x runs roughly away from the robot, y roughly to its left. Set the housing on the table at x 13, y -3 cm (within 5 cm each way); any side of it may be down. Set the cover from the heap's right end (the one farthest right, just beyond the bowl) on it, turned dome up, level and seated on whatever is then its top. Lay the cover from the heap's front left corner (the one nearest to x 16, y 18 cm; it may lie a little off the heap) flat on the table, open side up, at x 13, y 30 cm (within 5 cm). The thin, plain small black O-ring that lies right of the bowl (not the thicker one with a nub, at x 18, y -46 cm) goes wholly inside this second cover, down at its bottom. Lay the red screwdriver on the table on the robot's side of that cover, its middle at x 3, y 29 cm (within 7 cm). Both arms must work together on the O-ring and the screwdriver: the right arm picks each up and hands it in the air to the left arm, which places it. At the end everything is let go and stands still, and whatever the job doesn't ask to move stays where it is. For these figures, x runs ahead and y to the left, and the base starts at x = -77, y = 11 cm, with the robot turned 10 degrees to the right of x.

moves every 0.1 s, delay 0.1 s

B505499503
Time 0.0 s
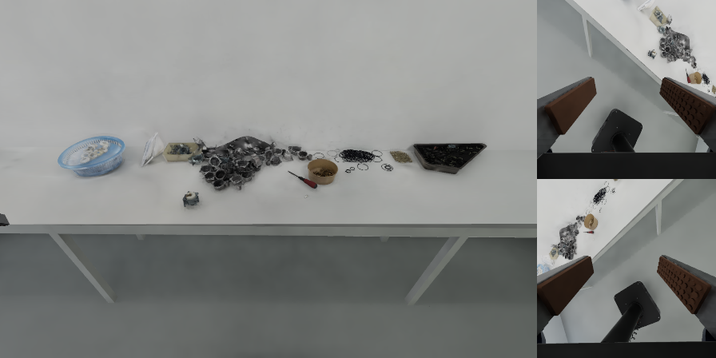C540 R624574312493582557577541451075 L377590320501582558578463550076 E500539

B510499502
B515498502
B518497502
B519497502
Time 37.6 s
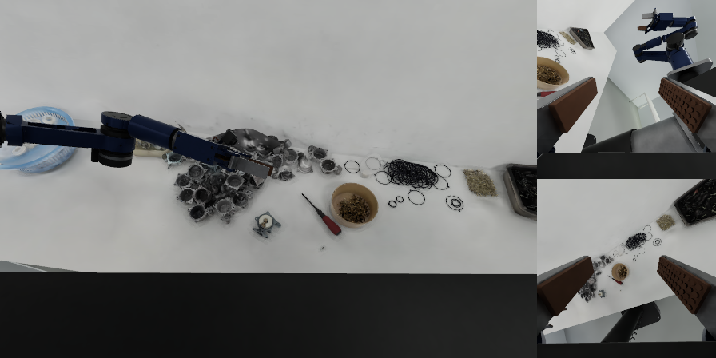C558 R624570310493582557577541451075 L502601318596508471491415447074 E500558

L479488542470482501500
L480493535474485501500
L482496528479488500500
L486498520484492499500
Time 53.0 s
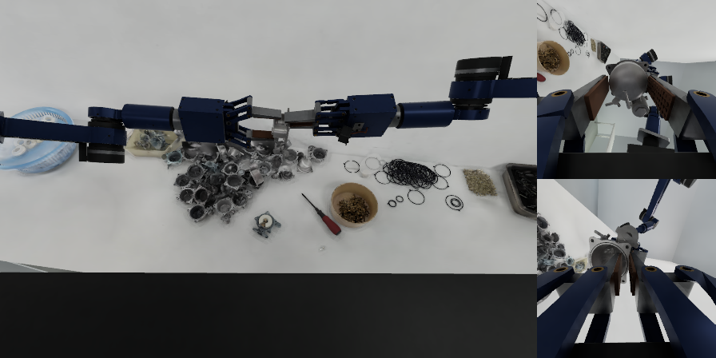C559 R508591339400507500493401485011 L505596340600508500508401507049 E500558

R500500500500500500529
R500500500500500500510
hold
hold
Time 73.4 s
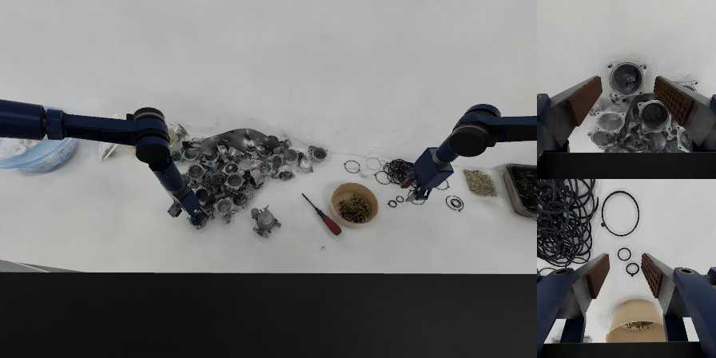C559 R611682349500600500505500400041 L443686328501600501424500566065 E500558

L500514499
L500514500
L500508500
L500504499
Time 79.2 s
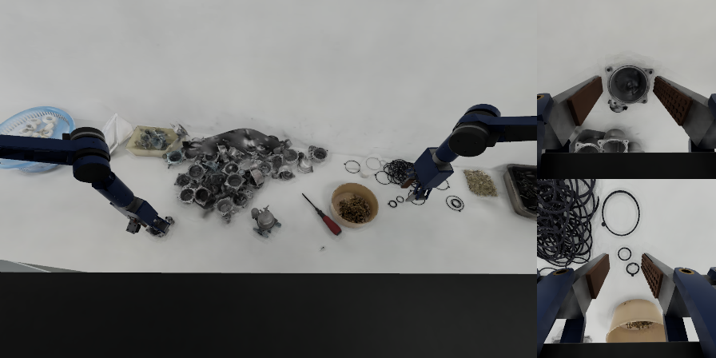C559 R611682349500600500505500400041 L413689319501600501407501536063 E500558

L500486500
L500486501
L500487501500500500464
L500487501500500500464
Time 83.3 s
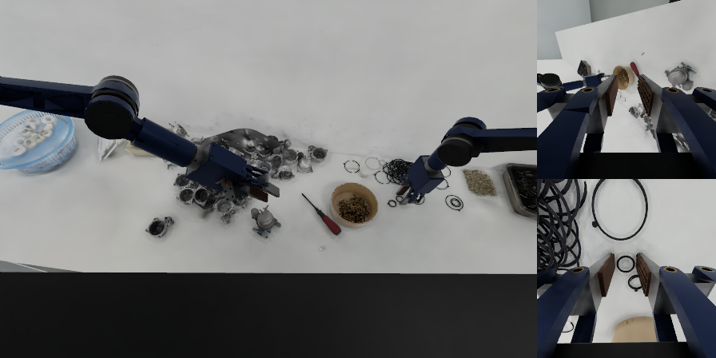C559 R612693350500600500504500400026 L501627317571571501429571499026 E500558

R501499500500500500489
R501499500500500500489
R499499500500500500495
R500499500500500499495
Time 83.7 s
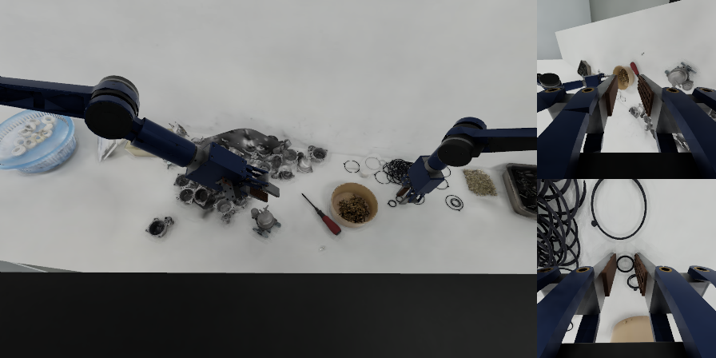C559 R612692349500600500504500400023 L501627317571571501429571499026 E500558

R500494499500500500495
R500488500500500500505
R500486501
R500486501
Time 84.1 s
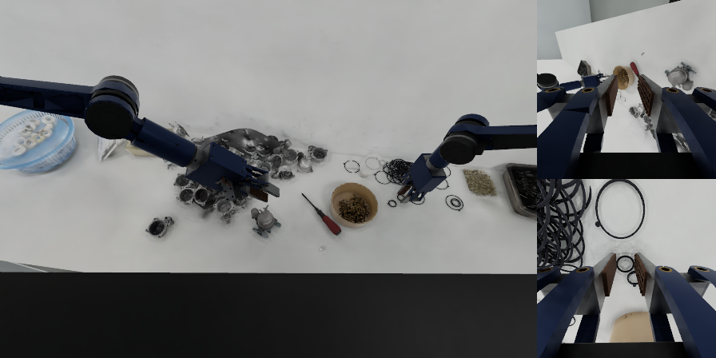C559 R612688350500600500505500400023 L501627317571571501429571499026 E500558

R500486500
R501489500
R500489501
R500487501
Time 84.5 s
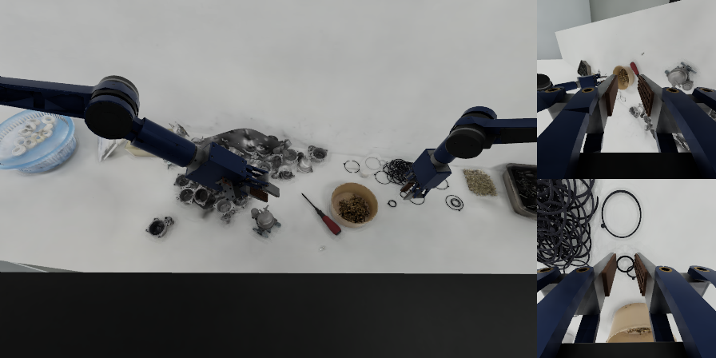C559 R612684349500600500505500400023 L501627317571571501429571499026 E500558

R500486500
R500486500
R501486501
R501490501
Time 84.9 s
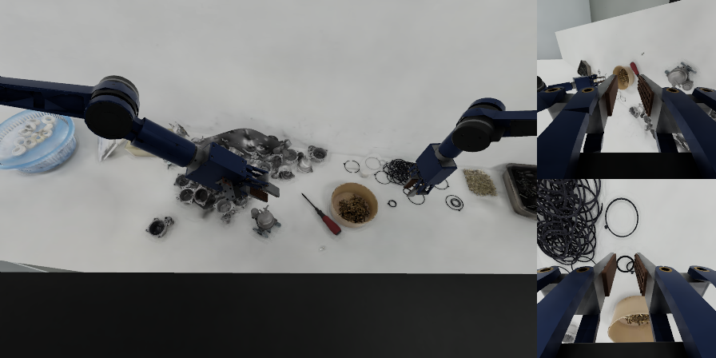C559 R612677349500600500505500400023 L501627317571571501429571499026 E500558

R500496501
hold
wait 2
R487499501501500503500
R453494503504500509500
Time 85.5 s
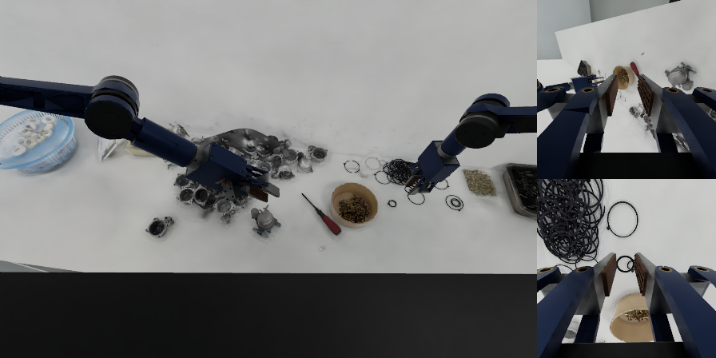C559 R611676350500600501505501400023 L501627317571571501429571499026 E500558

R411485501506501516500
R377473491506500523500
R359458476505500528500
R357445459501499530500
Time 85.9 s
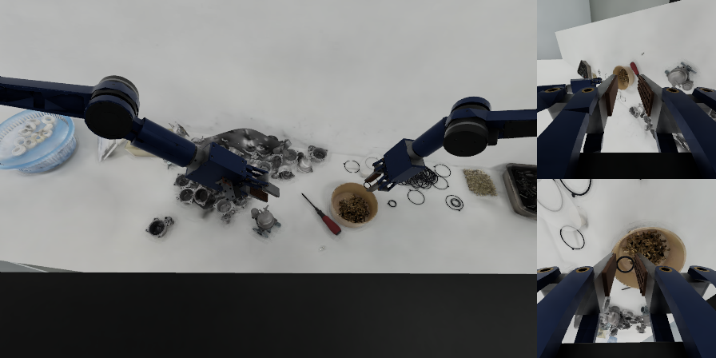C559 R561664346466593510499510401023 L501627317571571501429571499026 E500558

R369436443496497530500
R394436438494497526500
R424445444494497520500
R457465462495497512500
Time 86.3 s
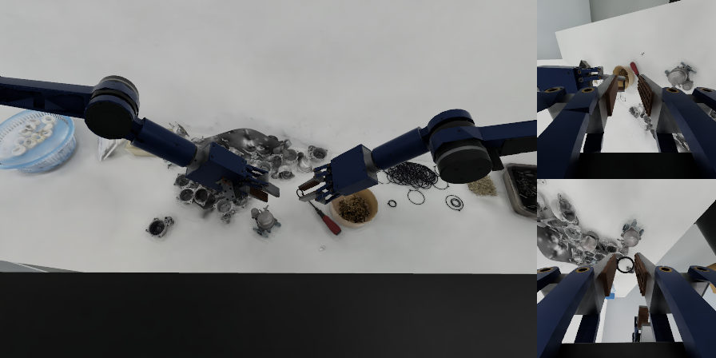C559 R514638321432574501500502400023 L501627317571571501429571499026 E500558

R485487485498499504500
R497498498
hold
hold
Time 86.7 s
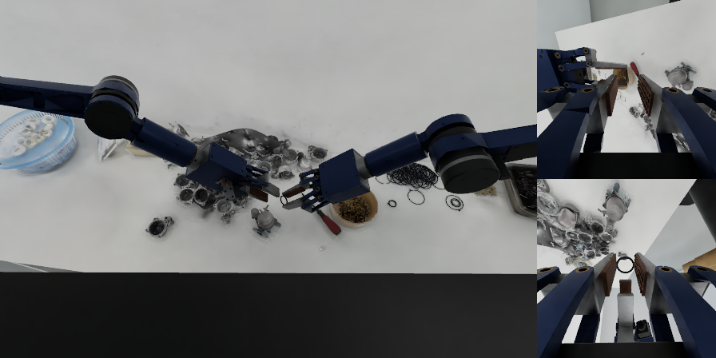C559 R510634317430571500501500400023 L501627317571571501429571499026 E500558

hold
L505505501
L515514500
L517516499
L509508498
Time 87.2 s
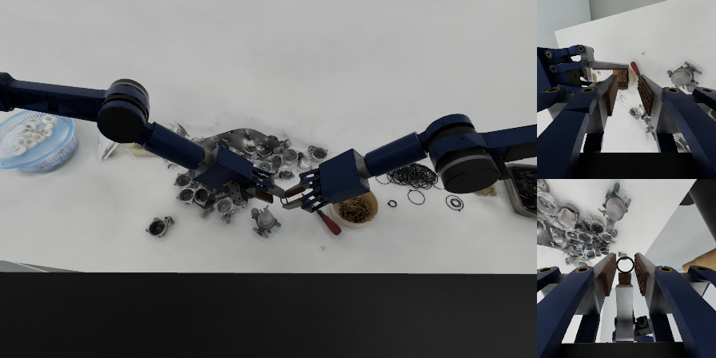C559 R510634317430571500501500400023 L505630317571571501429571500026 E500558

L502501498
hold
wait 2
L500500500500500500495
L500501500500500500495
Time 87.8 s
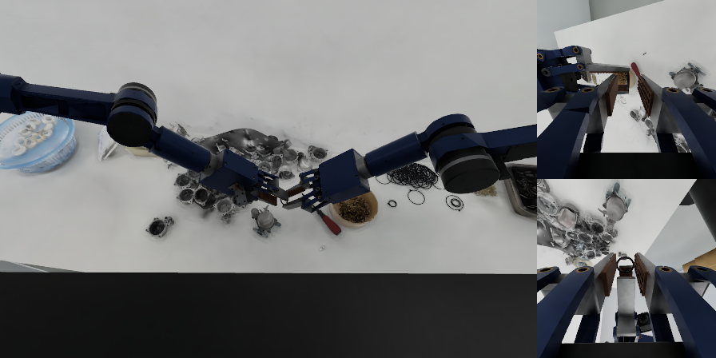C559 R510634317430571500501500400023 L507631317571571501429571500026 E500558

L501500500500500500495
L500500500500500500489
L500500500500500500495
L500500500500500500490
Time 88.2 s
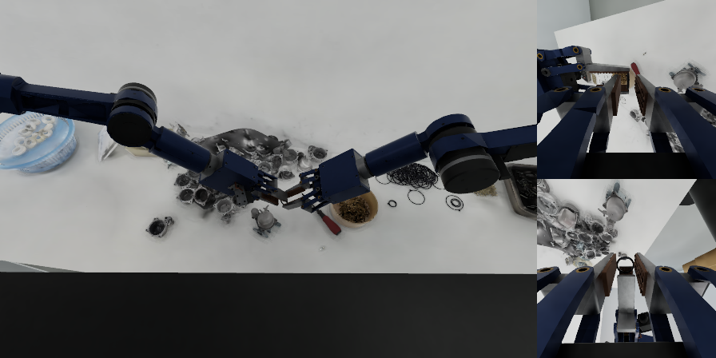C559 R510634317430571500501500400023 L507632317571571501429571500016 E500558

L500500500500500500493
L500500500500500500493
L500500500500500500495
hold
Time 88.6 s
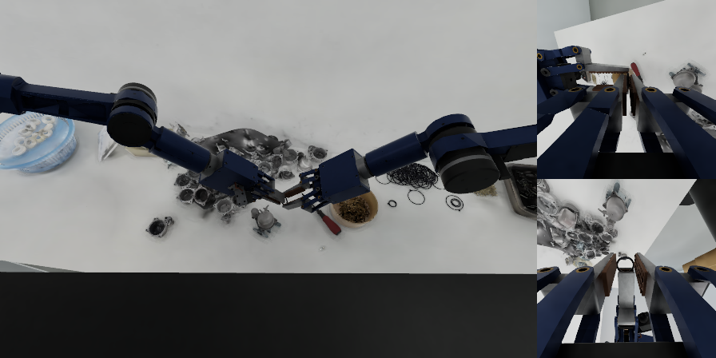C559 R510634317430571500501500400023 L507632317571571501429571499002 E500558

hold
hold
hold
L500500500500500500505
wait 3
R500500500500500500520
R500500500500500500520
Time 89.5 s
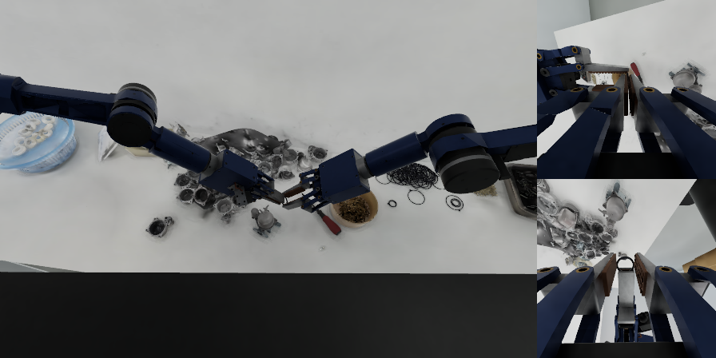C559 R510634317430571500501500400027 L507632317571571501429571500001 E500558

R500500500500500500515
hold
hold
hold
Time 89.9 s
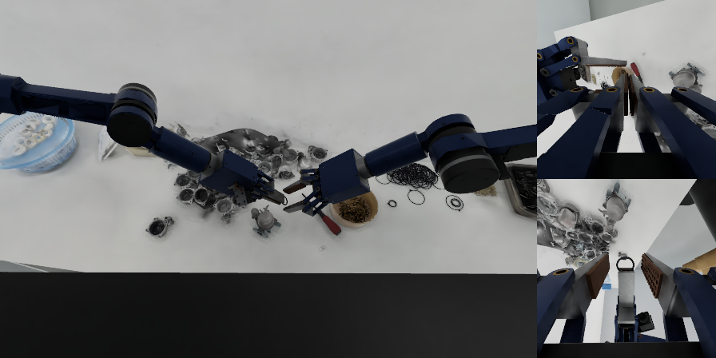C559 R510634317430571500501500400041 L507632317571571501429571500001 E500558

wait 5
L493504503
L472516510501499503500
L444532517501497506500
L422542517501496508500
L407548510501496511500
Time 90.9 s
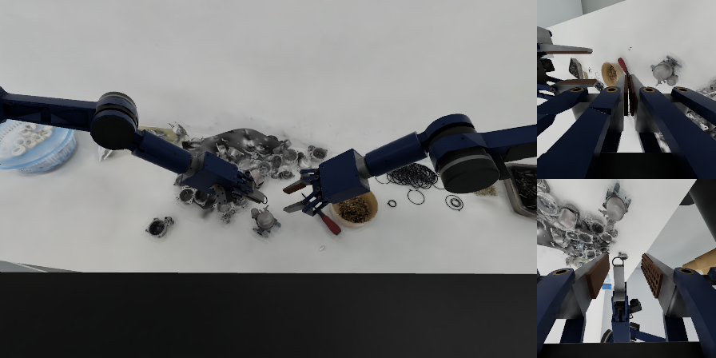C559 R510634317430571500501500400041 L490641322566575503425566500001 E500558

L401546503500497512500
L407540494499498512500
L423531489499498510500
L453518491499499506500
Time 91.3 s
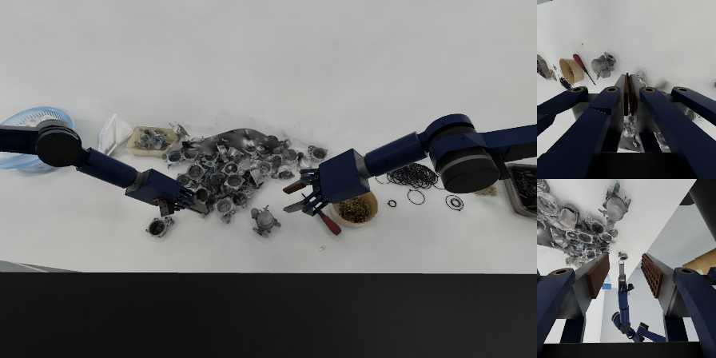C559 R510634317430571500501500400041 L452659321553585505415553499001 E500558

L481507497500499503500
L496501499
hold
hold
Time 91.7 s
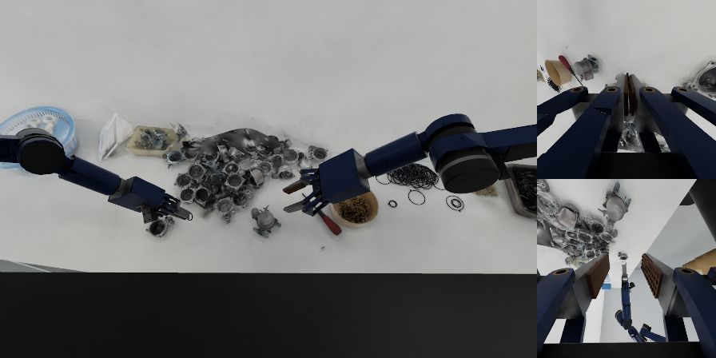C559 R510634317430571500501500400041 L443662319549587505413550498001 E500558

hold
L491506502499500501500
L467519505499501505500
L441531505499501509500
L427536503498501511500
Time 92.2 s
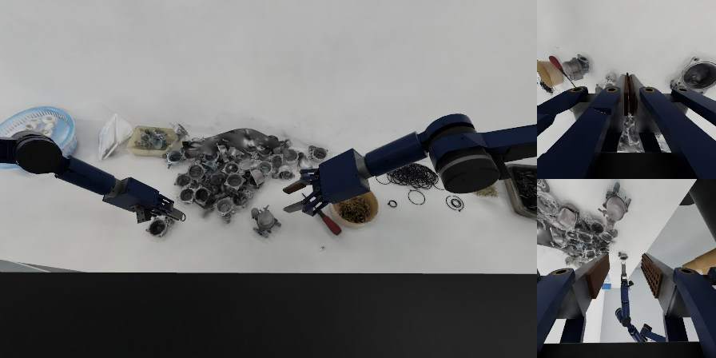C559 R510634317430571500501500400041 L434667320545589504411545499001 E500558

L431531498497501510500
L453519498498501506500
L481507499
L496501500
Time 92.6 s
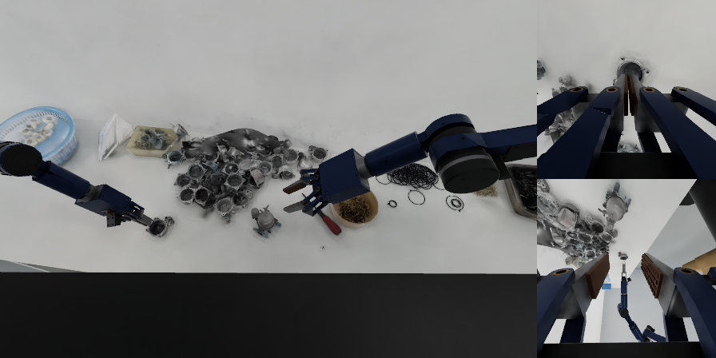C559 R510634317430571500501500400041 L410678320534594501406534500001 E500558

hold
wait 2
L502506499
L504512499
L504510498
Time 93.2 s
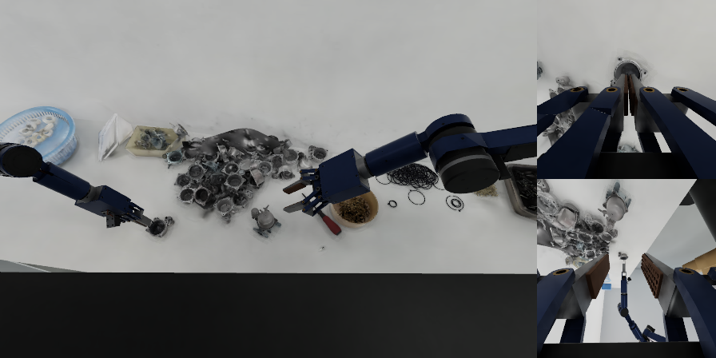C559 R510634317430571500501500400041 L410680320534594501406534500001 E500558

L504510499
L505513500
L505513499
L505512499
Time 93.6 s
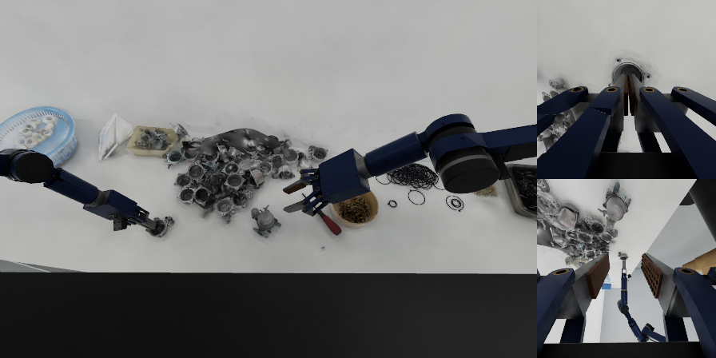C559 R510634317430571500501500400041 L412685320534594501406534500001 E500558

L504509499
L503506499
L502505500
L501502500500500500514
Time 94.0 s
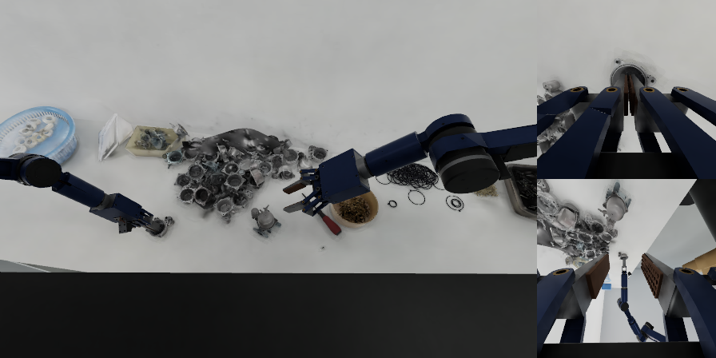C559 R510634317430571500501500400041 L413688319534594500406534500001 E500558

L500500500500500500508
L500500500500500500505
hold
hold
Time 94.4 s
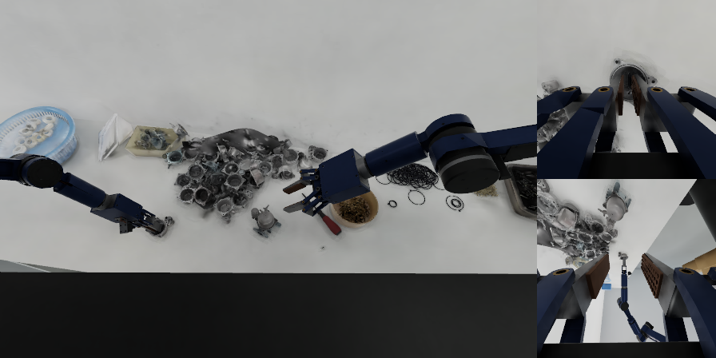C559 R510634317430571500501500400041 L413689320534594500406534500010 E500558

hold
L497495500
L495489500
L495487501
L495487501
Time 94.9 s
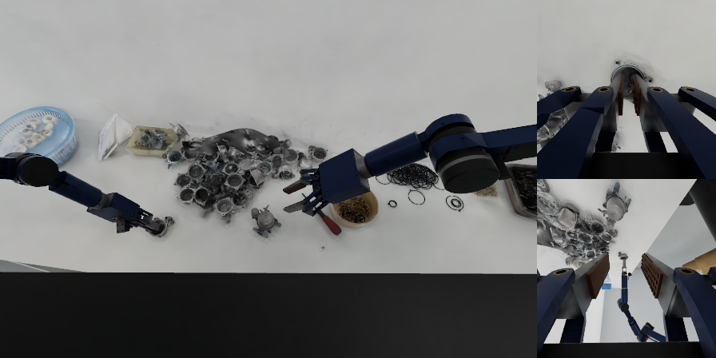C559 R510634317430571500501500400041 L412685319534594500406534499010 E500558

L496489501
L498489500500500500534
L499487500500500500534
L500486501500500500524
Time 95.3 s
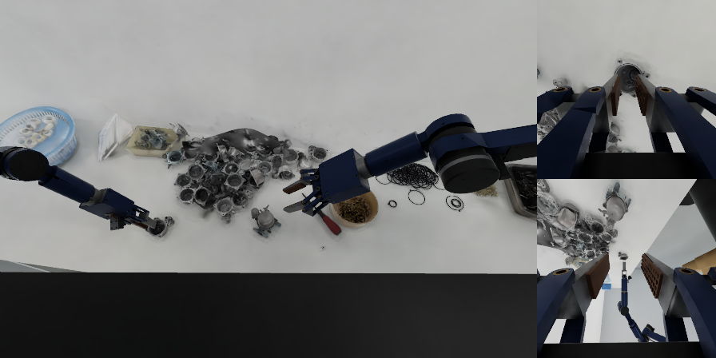C559 R510634317430571500501500400041 L411681319534594500406534499028 E500558

L500492501500500500507
hold
hold
hold
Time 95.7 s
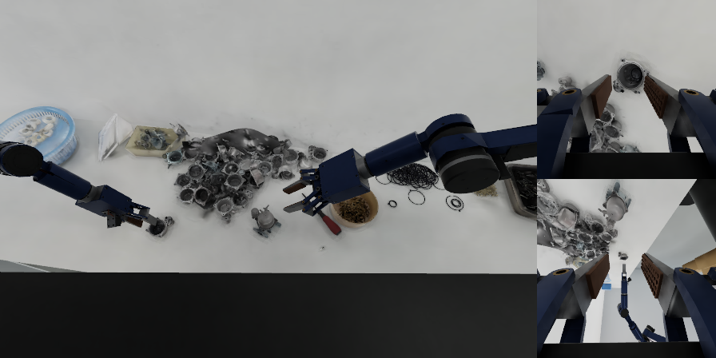C559 R510634317430571500501500400041 L411678319534594500406534500042 E500558

R502502499
R506509498498502498500
R511518498495505494500
R515525496493507492500
R519530495492509490500
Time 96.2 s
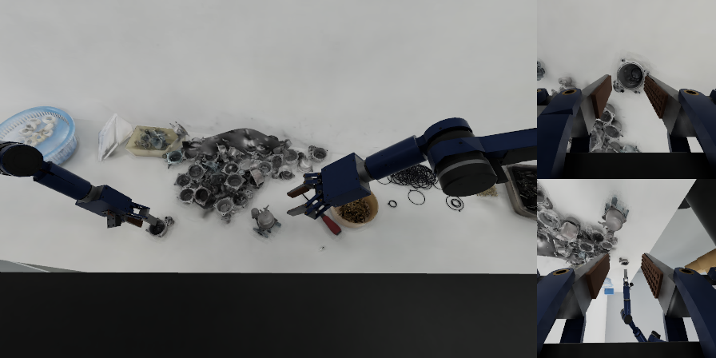C559 R513640317434575500495496400041 L411678319534594500406534500042 E500558

R524534495492511488500
R528536496492513488500
R531537497493515487500
R532536499494517486500
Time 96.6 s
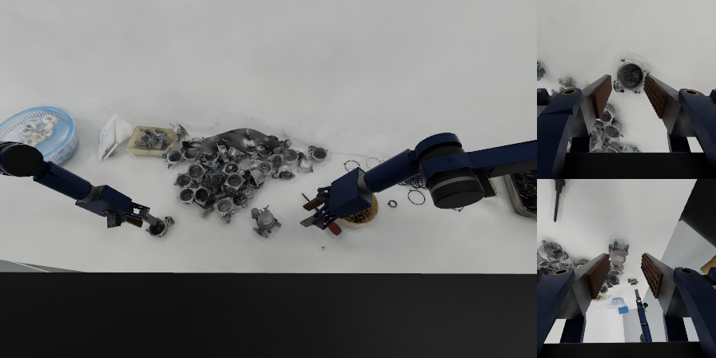C559 R525655316449586501474486404041 L411678319534594500406534500042 E500558

R533534500495518487500
R532530501497518488500
R531527502498518489500
R529523502499518490500
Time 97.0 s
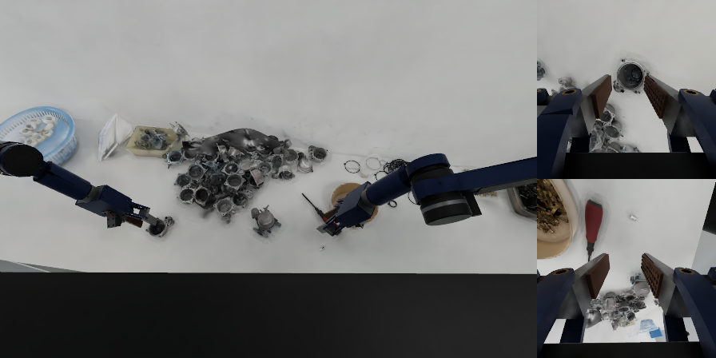C559 R540669317469595508446489417041 L411678319534594500406534500042 E500558

R526519503500517491500
R523515503501515493500
R518510502502512495500
R513507502501508496500
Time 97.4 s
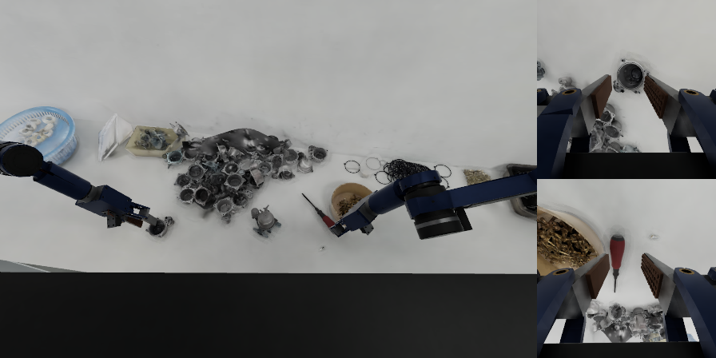C559 R551677319483597515426498433041 L411678319534594500406534500042 E500558

R507504501500505498500
R502502500
hold
hold
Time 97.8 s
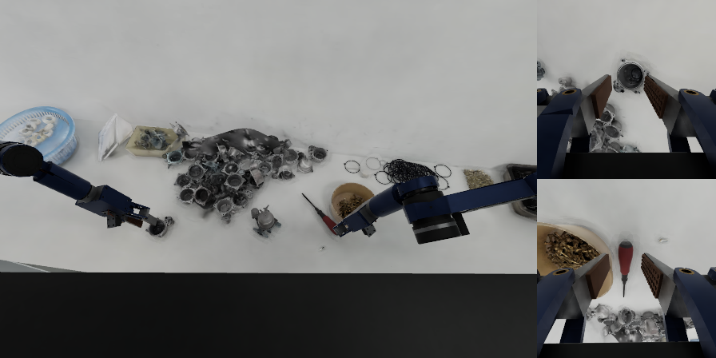C559 R554679319487598516421500438041 L411678319534594500406534500042 E500558

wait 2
R499502498503501497495
R498504497506502494495
R496504495505501494495
R495504495504501495500
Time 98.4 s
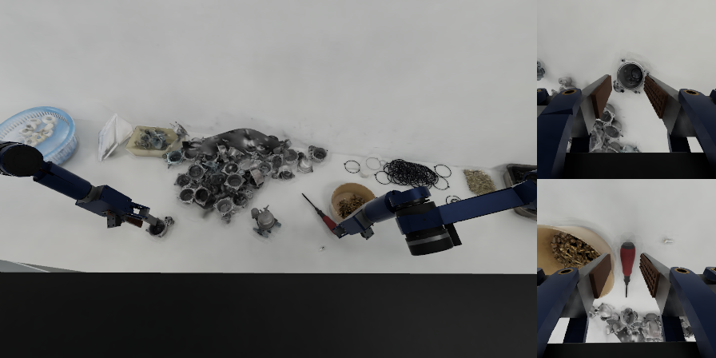C559 R554680319494597522420508440037 L411678319534594500406534500042 E500558

R496504496504501496500
R497504495503501496500
R498503496503501496500
R497502497
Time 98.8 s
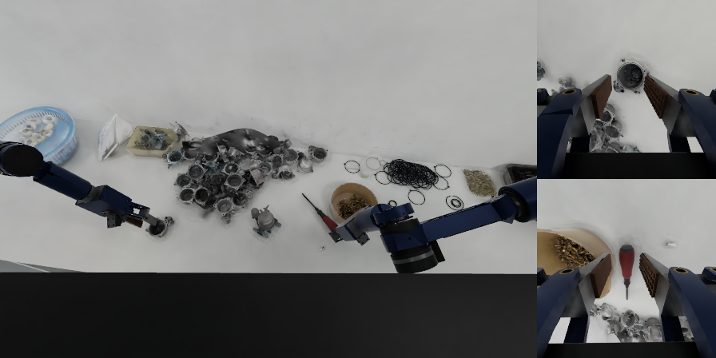C559 R553681318502596529420519443036 L411678319534594500406534500042 E500558

R498502498
R500503501
R500503501
R500502500
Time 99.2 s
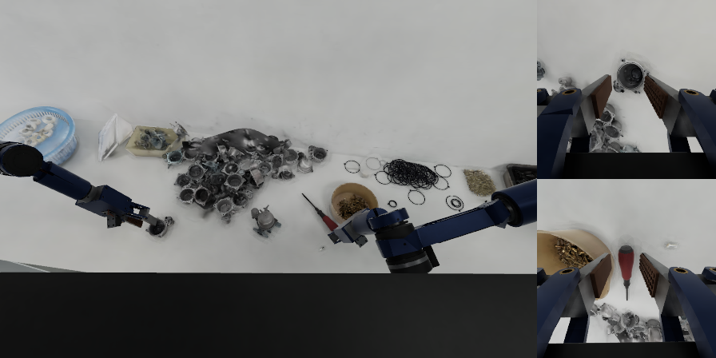C559 R553682318503596529420520443036 L411678319534594500406534500042 E500558

R500502501
R500502501
R500502500
R500503500
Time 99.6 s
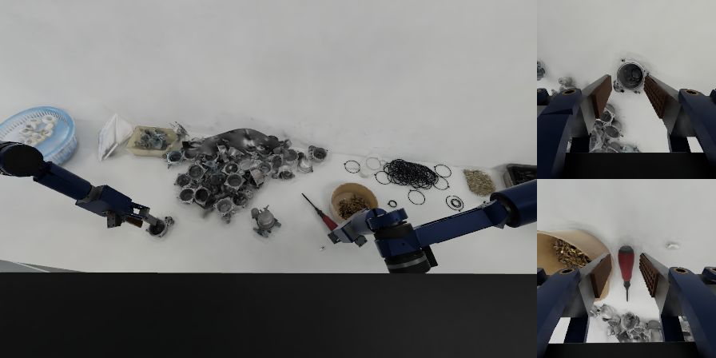C559 R553683318502596529420519443036 L411678319534594500406534500042 E500558

R500503501
R499502501
R500502500
R500502500
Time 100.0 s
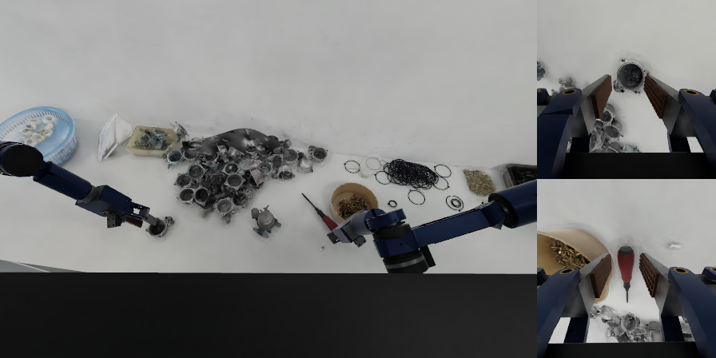C559 R553684318502596529420519444036 L411678319534594500406534500042 E500558

R500502501
R500502501
hold
hold
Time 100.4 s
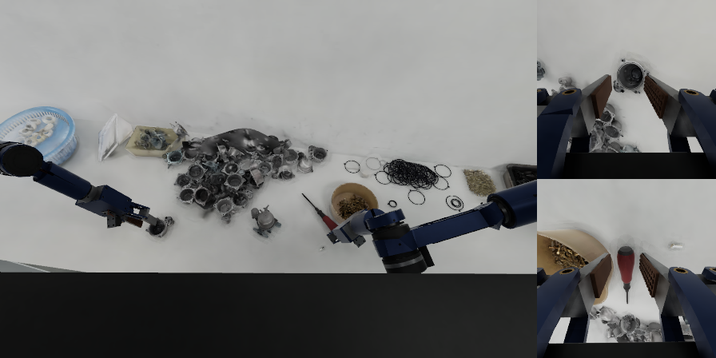C559 R553685319502596529420519444036 L411678319534594500406534500042 E500558

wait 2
R498504501
R496509502500498500500
R498506500
R500506501
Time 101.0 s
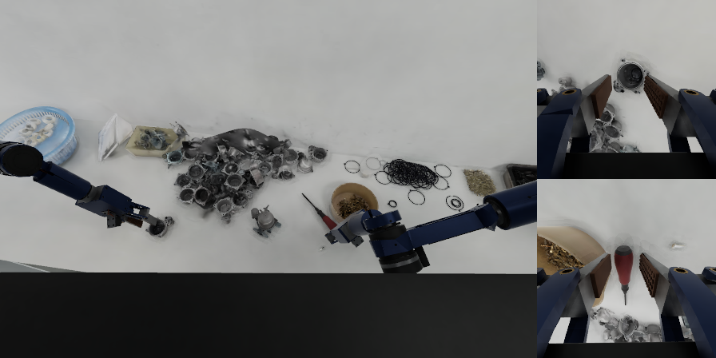C559 R552687319502596529421519442036 L411678319534594500406534500042 E500558

R500508502
R500508502
R500507502
R500505501
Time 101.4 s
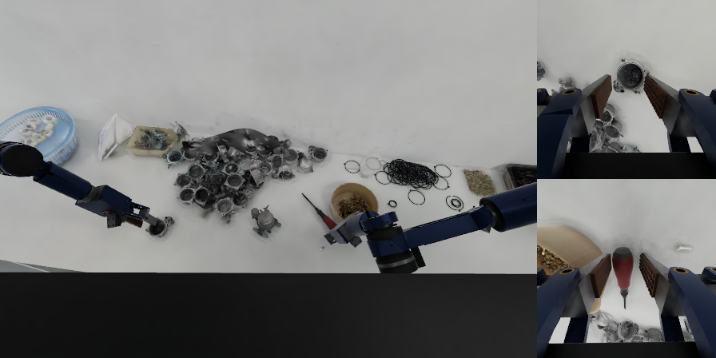C559 R552690320502596529421519442036 L411678319534594500406534500042 E500558

R500503501
R500502500500500500464
R500501500500500500464
R500500500500500500473
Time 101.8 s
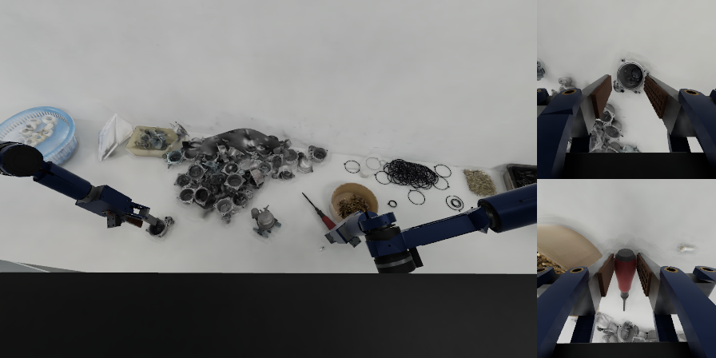C559 R552692320502596530421520442028 L411678319534594500406534500042 E500558

R500500500500500500473
R500500500500500500473
R499494499
R498488499
R497486499
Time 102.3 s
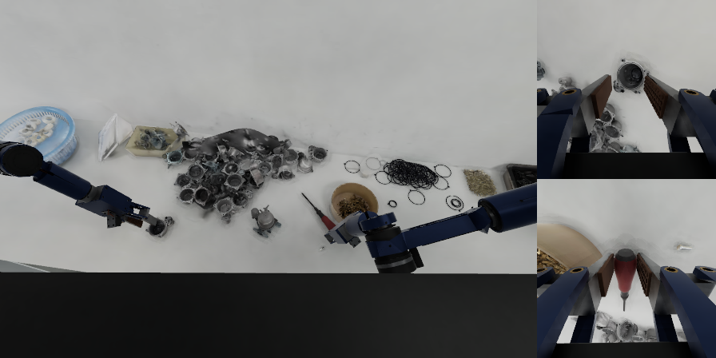C559 R551690320501596530421519442028 L411678319534594500406534500042 E500558

R497487498
R498491499
R499496500
hold
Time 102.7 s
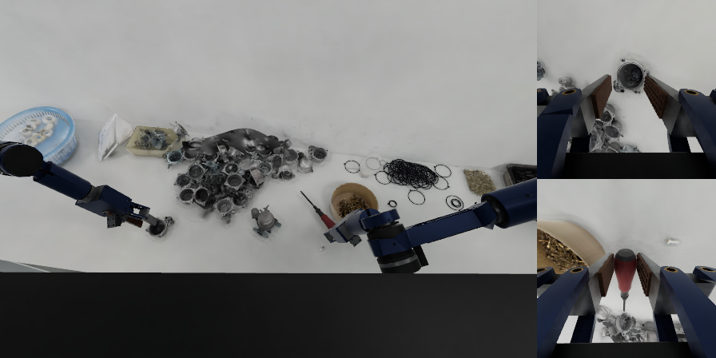C559 R550686319501596530421519441028 L411678319534594500406534500042 E500558

hold
hold
L509497502501503499500
L532490507504511497500
L560481511507522494500
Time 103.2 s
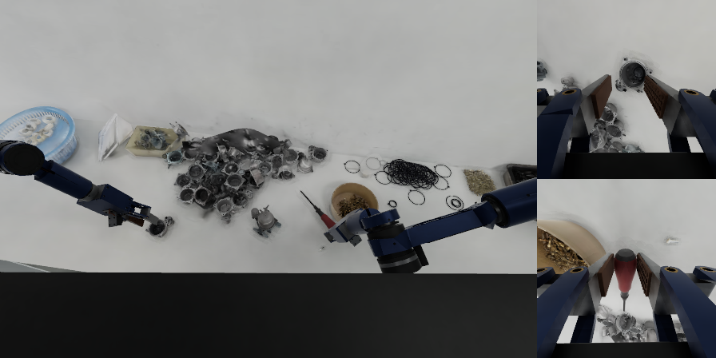C559 R550685319501596530421519441028 L416676321536593500407536507042 E500558

L584469511510533491500
L601458508514541490500
L604450501517545491500
L601446488519549493500
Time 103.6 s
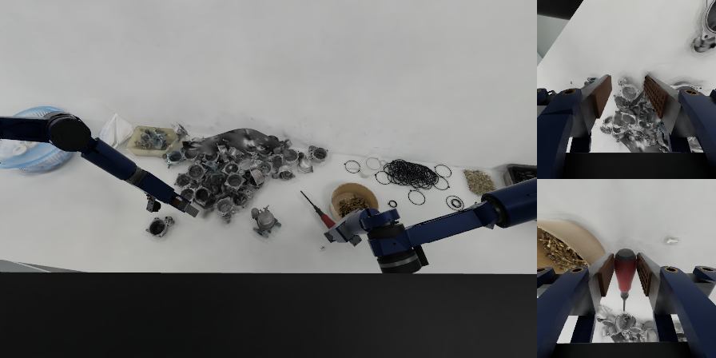C559 R550685319501596530421519441028 L450662323545589494428540556042 E500558

L592444481521550495500
L579449473522549497500
L563457470521544499500
L546466472518537500500
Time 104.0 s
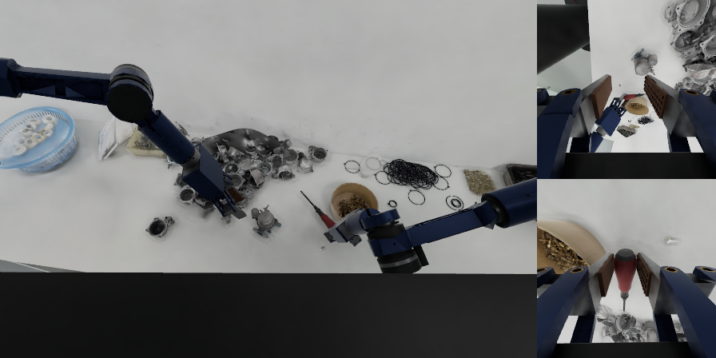C559 R550685319501596530421519441028 L486641315543590489490517598042 E500558

L530477478513527501500
L517486486508516501500
L506495495503506500500
hold
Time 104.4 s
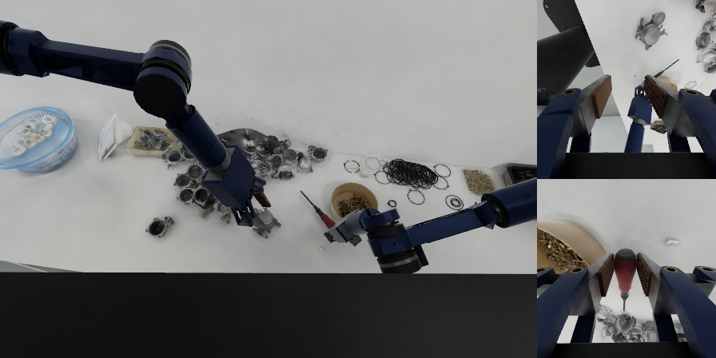C559 R550685319501596530421519441028 L497632307538592490525500597042 E500558

hold
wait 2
R496498500500499500490
R486492501498496501490
R474483502497491502490
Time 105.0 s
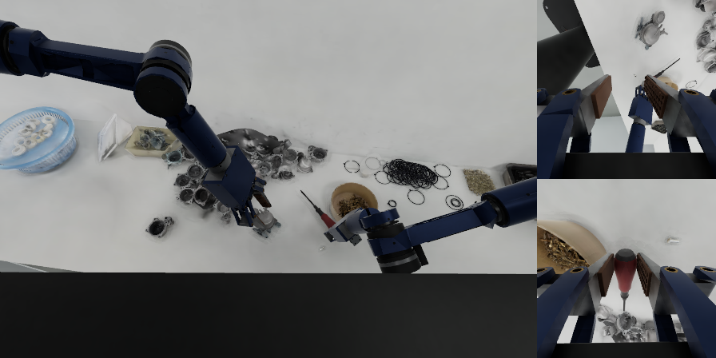C559 R549685319501596529422519441028 L497632307538592490525500597042 E500558

R464473502497487503490
R458467499495484504490
R455461494495482504490
R455457491496480504490
